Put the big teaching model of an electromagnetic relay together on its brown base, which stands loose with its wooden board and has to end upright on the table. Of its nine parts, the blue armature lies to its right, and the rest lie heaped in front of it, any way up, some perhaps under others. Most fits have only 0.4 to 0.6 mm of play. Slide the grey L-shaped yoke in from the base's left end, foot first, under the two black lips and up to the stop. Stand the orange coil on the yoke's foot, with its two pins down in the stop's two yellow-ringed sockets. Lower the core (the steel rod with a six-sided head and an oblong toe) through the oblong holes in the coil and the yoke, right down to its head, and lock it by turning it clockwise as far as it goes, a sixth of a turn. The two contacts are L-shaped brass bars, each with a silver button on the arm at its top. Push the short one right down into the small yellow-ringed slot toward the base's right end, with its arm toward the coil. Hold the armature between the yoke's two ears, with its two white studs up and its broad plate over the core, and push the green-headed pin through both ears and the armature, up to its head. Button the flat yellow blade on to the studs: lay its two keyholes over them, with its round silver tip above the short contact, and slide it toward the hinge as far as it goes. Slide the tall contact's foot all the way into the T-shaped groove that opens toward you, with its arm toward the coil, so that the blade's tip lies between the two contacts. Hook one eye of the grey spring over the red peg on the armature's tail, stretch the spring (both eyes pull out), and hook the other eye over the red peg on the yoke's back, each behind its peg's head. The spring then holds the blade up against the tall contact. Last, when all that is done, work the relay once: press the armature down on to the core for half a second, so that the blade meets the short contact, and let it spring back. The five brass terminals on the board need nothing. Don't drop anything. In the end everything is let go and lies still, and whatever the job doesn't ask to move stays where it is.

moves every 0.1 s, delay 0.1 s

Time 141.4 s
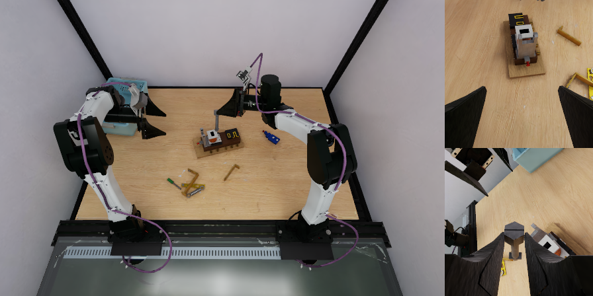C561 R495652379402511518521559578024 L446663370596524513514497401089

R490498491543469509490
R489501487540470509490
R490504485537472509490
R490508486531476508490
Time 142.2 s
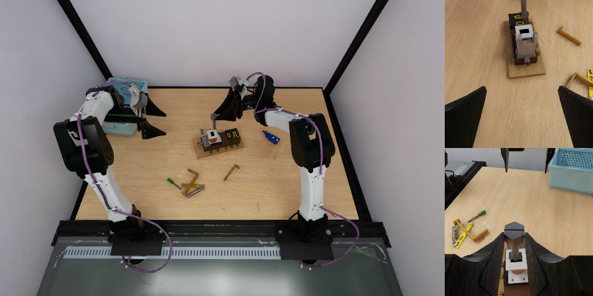C561 R492658376403500475475506597024 L446663370596524513514497401089

R492516497504496501490
R494513498
R494509498501499500490
R494506498
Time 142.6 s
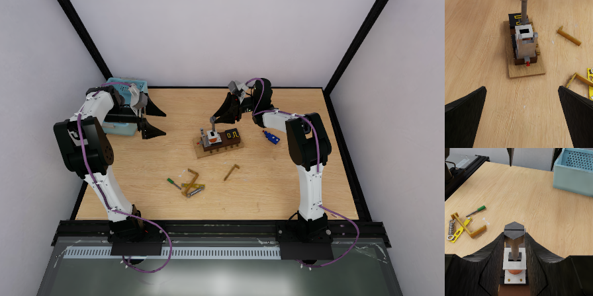C561 R491661376404500471471502596024 L446663370596524513514497401089

R494506498
R494505497
R495506497
R495506497497499499490
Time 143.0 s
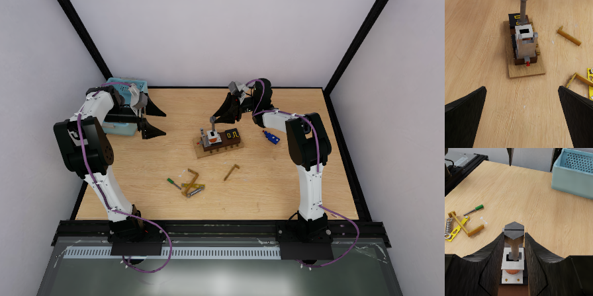C561 R491661376404500471471499596024 L446663370596524513514497401089

R495505497497499499490
R496505498497500499490
R498504499497500499490
R500502500
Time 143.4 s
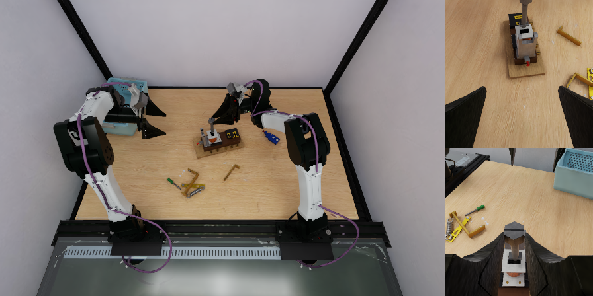C561 R490662375405500470470500595024 L446663370596524513514497401089

hold
hold
hold
R502501501
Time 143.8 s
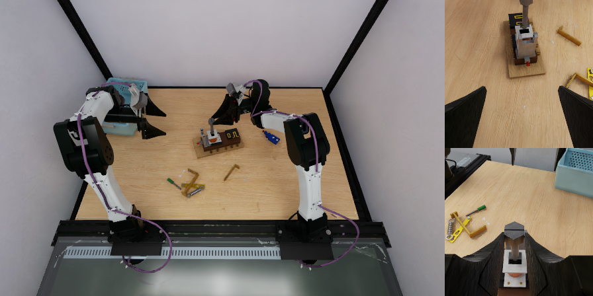C561 R490662374405500470470501595024 L446663370596524513514497401089

R503501502
R504503502
R504504501
R504504501
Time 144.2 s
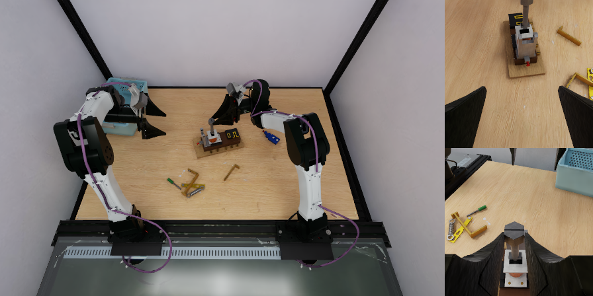C561 R490662374405500470470502595024 L446663370596524513514497401089

R504503501
R504503501
R504502501
R504503501
R503502501
R502502500
hold
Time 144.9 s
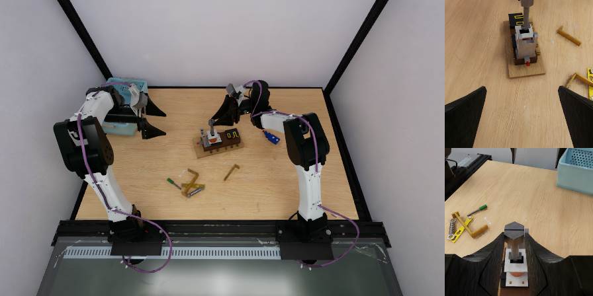C561 R490663374405500470470503595024 L446663370596524513514497401089

hold
hold
hold
hold
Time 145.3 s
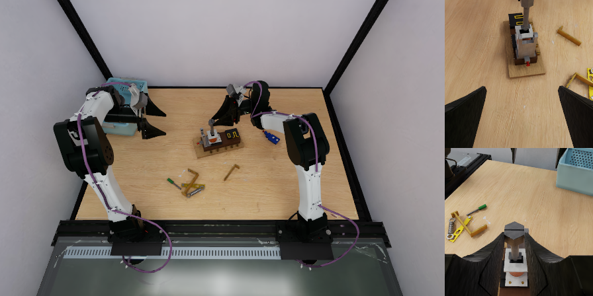C561 R490664374405500470470502595024 L446663370596524513514497401089

hold
R500501501
R500503502500501500490
R500504501
R500505500500499500490
R501504499
R501503499500498500490
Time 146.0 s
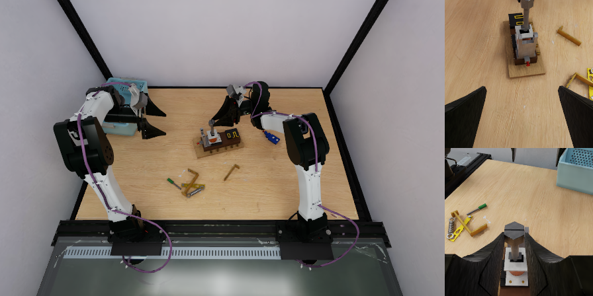C561 R490665374405500470470502595024 L446663370596524513514497401089

R500501500
R500500501501500500490
R499500502
R499499503501502500490
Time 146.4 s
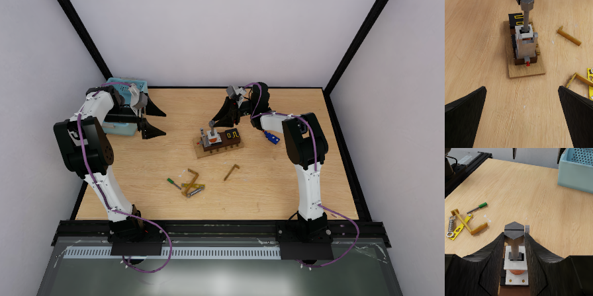C561 R490666374405500469469503595024 L446663370596524513514497401089

R499500502500501500490
R500500500499500500490
R500500499499499500490
R501501498
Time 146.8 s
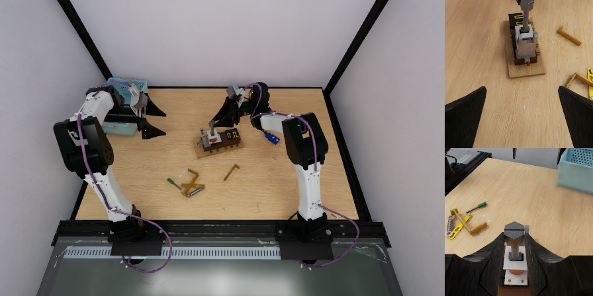C561 R490666374405500469469501595024 L446663370596524513514497401089

R500501500
R500501501
hold
R500502501
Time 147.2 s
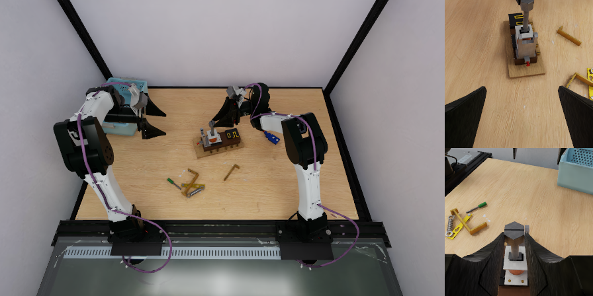C561 R490666374405500469469501595024 L446663370596524513514497401089

R500501501
R500501501
hold
hold
